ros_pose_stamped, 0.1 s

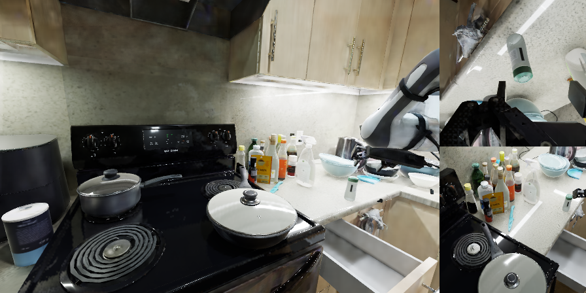R 534 -367 153, 46 -38 -80, 77 61 15, 71. Camera 165 467 365, 89 -42 -20, -42 -91 2
pose: {position: {x: 0.5340, y: -0.3669, z: 0.1530}, orientation: {x: 0.434, y: 0.845, z: -0.068, w: 0.306}}
gripper: {position: 0.0706}

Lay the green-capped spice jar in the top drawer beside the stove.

pose: {position: {x: 0.5495, y: -0.3875, z: 0.1293}, orientation: {x: 0.399, y: 0.857, z: -0.108, w: 0.308}}
gripper: {position: 0.0701}
